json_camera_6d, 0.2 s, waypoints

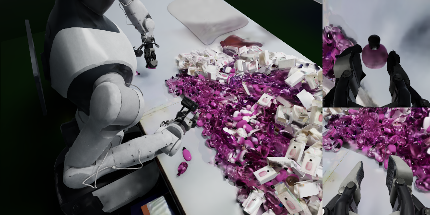R 147 28 881, 53 -43 73, 80 54 -26, 36. L -67 -269 1211, 11 95 30, -66 -16 74, 37. Camera 919, 0 -58 -82
{"right": {"position": [0.147, 0.028, 0.881], "rotation": [0.283, -0.726, -0.627, 0.802, 0.538, -0.260], "gripper": 0.036}, "left": {"position": [-0.067, -0.269, 1.211], "rotation": [-0.747, 0.275, -0.606, -0.656, -0.156, 0.738], "gripper": 0.037}}

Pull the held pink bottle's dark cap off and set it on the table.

{"right": {"position": [0.102, -0.015, 0.915], "rotation": [0.293, -0.753, -0.589, 0.863, 0.474, -0.177], "gripper": 0.035}, "left": {"position": [-0.065, -0.238, 1.189], "rotation": [-0.555, 0.195, -0.808, -0.811, 0.091, 0.579], "gripper": 0.000}}
